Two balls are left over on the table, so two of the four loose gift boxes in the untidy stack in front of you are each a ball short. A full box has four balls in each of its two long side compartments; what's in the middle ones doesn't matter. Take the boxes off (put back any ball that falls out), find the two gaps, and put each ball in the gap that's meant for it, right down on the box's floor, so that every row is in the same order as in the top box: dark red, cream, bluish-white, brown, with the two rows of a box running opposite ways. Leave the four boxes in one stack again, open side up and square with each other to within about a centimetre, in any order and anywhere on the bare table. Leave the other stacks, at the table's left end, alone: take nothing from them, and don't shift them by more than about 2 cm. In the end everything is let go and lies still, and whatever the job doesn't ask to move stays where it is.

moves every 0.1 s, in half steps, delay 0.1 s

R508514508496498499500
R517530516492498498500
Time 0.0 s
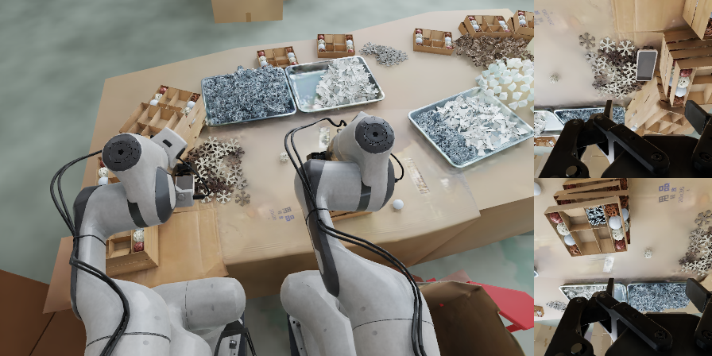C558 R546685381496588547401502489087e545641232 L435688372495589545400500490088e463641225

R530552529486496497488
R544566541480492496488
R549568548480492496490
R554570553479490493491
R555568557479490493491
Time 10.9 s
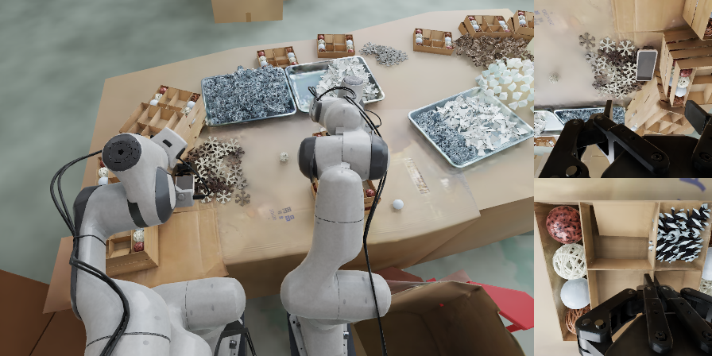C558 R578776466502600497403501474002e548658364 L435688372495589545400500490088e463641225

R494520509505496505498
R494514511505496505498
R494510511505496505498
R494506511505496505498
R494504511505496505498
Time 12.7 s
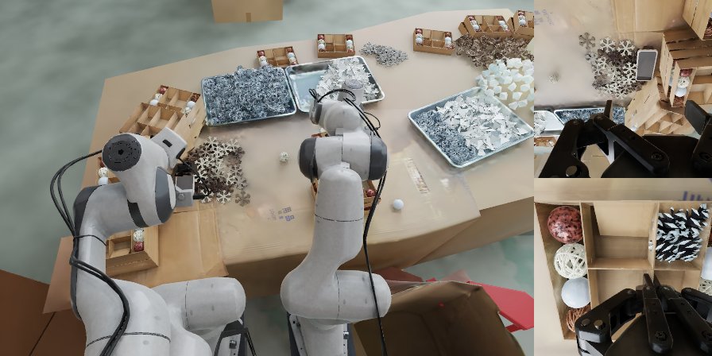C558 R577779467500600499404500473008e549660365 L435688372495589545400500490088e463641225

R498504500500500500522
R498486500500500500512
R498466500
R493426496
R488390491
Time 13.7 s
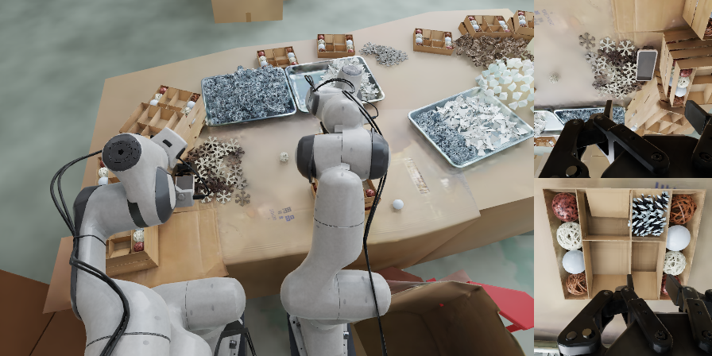C558 R567764469498600502404499472046e545651360 L435688372495589545400500490088e463641225

R402494435495510495507
R408494437495510495510
R411492437497512493510
R413492438497512493510
R413494440497510493507
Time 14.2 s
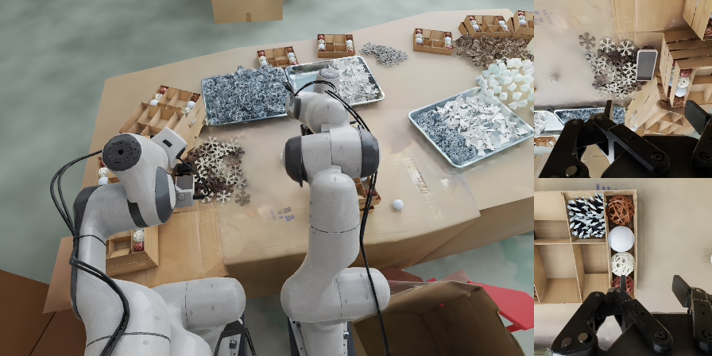C558 R549765464498600500403498476062e538647357 L435688372495589545400500490088e463641225

R413498440497508495500
R414500442499508496500
R422504444499508494500
R434506446499506494500
R445506451499506494500
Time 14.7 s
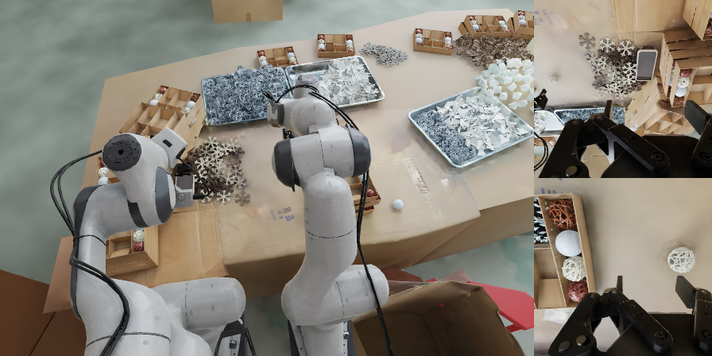C558 R531766459497600500403497478067e532644354 L435688372495589545400500490088e463641225

R459506456499506494500
R470502461499506494500
R485498464499504494500
R489496467499504494500
R493494468499504494500
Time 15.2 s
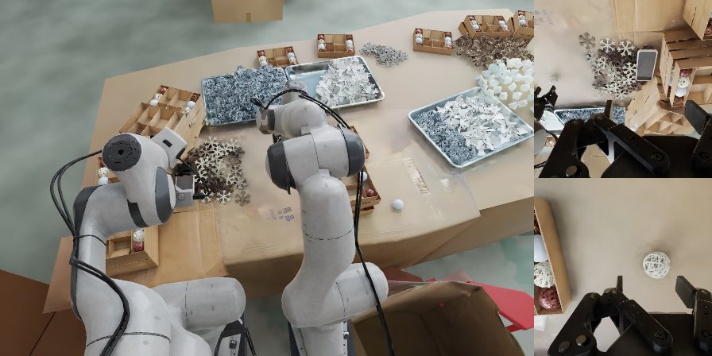C558 R523769456498600500402498478067e529643353 L435688372495589545400500490088e463641225

R490496469499504494500
R488496469499504494500
R487496468499504494500
R488498469499506494500
R492496472499506494500
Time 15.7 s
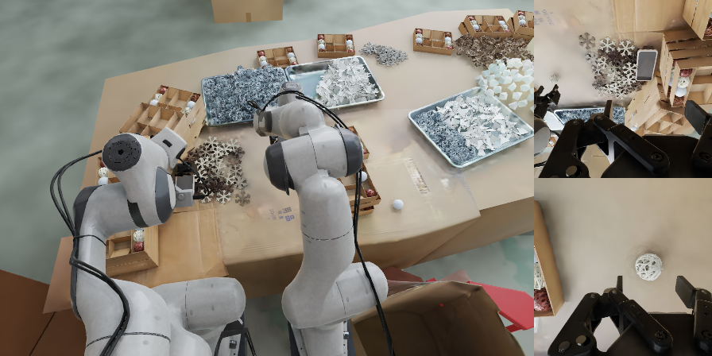C558 R520770454498600500402498478067e528643353 L435688372495589545400500490088e463641225

R500494473499504494500
R504492474499504494500
R508492475499504494500
R508492475499504494500
R508492475499504494500
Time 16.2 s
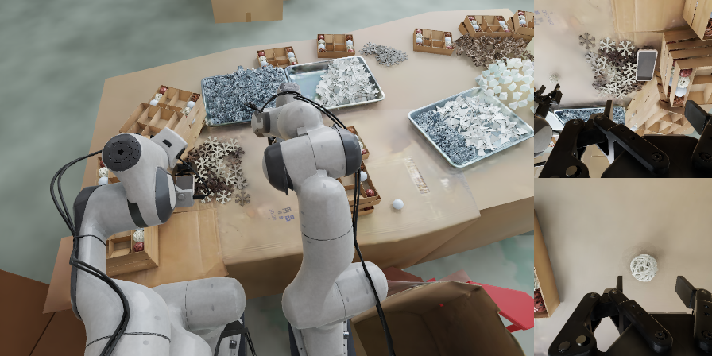C558 R518770454498600500402498479067e527643352 L435688372495589545400500490088e463641225

R505492479
R502492484
R502494490
R503498497
R506502501
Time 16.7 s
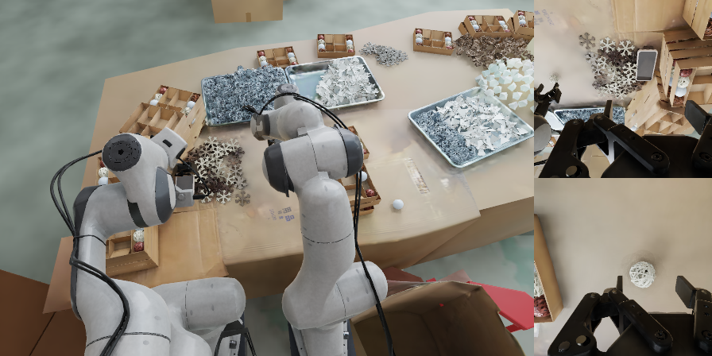C558 R518769450500600500402500480067e527641350 L435688372495589545400500490088e463641225

R505504503
R503504505
R501502504
R499502506
R499502506
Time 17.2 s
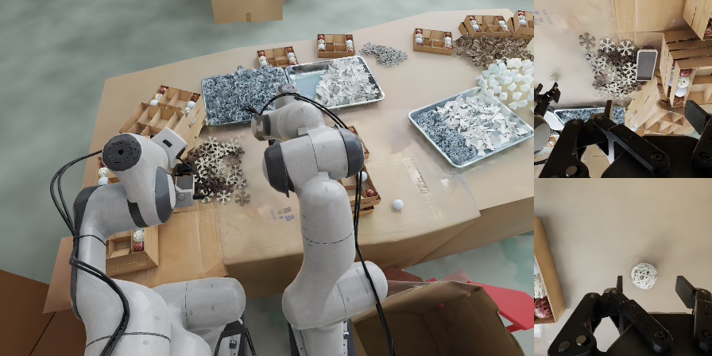C558 R519769450501600500402500480067e527641350 L435688372495589545400500490088e463641225

R499502506
R499502506
R499502504
R500520510
R499536514
R498548516
R498556518
R496554518
R495550515
R493534515
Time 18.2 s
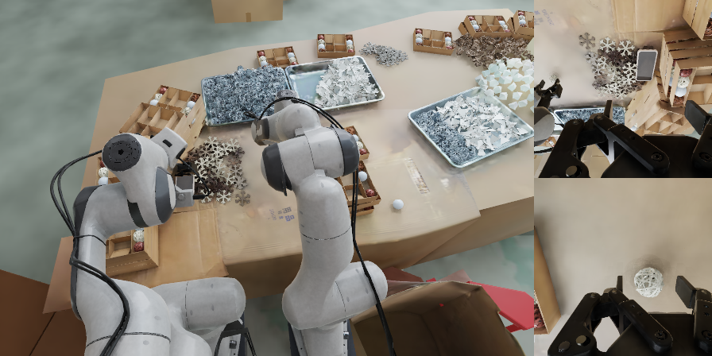C558 R520776451502600500402502480067e526644353 L435688372495589545400500490088e463641225

R491518512
R492508510
R492502510
R490502508499500506460
R492504507499500506460
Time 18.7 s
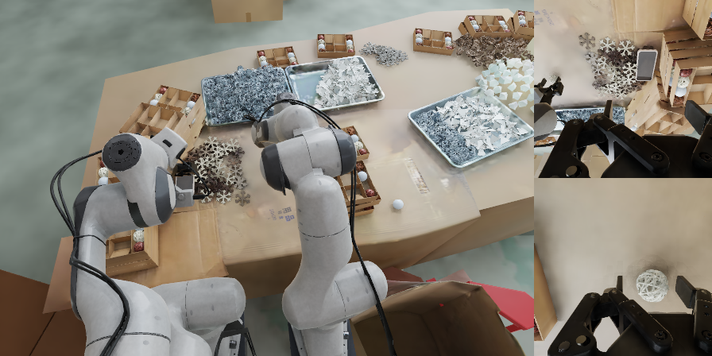C558 R520779452503600500402502480066e526647355 L435688372495589545400500490088e463641225

R493506505499502506460
R495506503499500504460
R498504502499500504460
R498502500500500502465
R498484500500498502468
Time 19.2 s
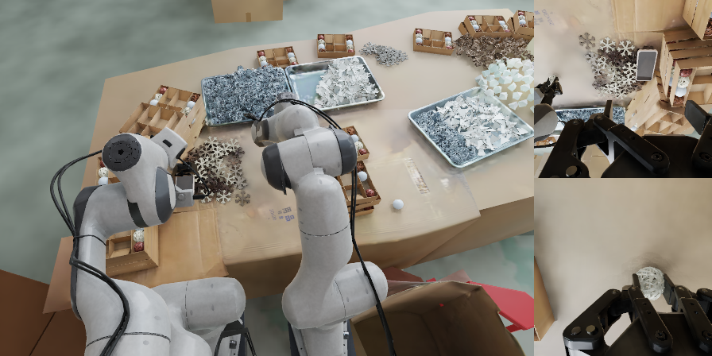C558 R519780453501600500402501481031e526647355 L435688372495589545400500490088e463641225

R498466498498498500468
R498434498498498500468
R501404494
R502396490
R507400485
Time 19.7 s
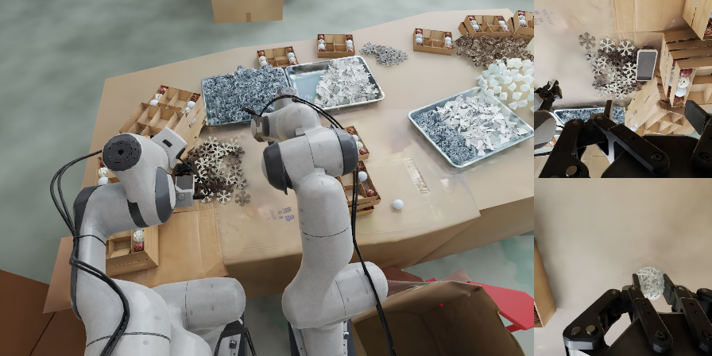C558 R518774455499600500402499480031e527646354 L435688372495589545400500490088e463641225

R510430482
R513458480
R515482479
R517492479
R517494479
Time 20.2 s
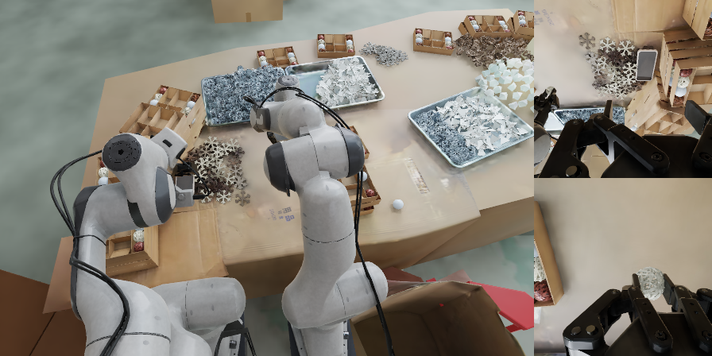C558 R517764455498600500402498481031e528641351 L435688372495589545400500490088e463641225

R516492481
R514492483
R508490483
R503490486
R498492491
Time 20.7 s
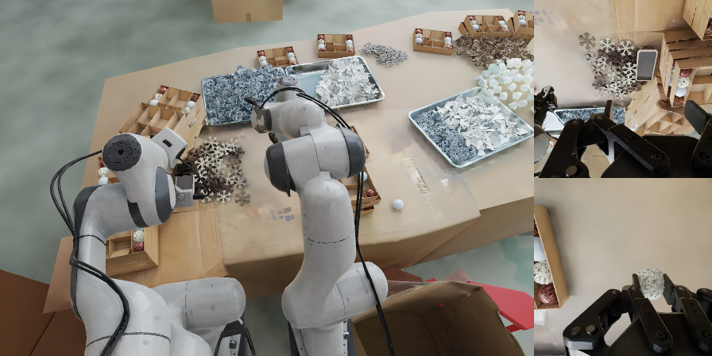C558 R519764454500600499402500479031e528641350 L435688372495589545400500490088e463641225

R497496495
hold
hold
R499504504
R499502504
